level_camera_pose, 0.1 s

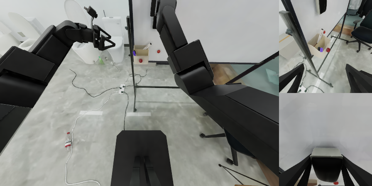R 110 137 621, 3 23 97, 100 2 -4, 54. L -160 233 474, 82 42 39, 43 1 -90, 85. Base. Camera 1337, 0 87 50, 100 0 0
R527534405503523597600502496054 L460558368582542539543501410085 B500500500

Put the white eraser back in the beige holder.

R528533402503523597600502496013
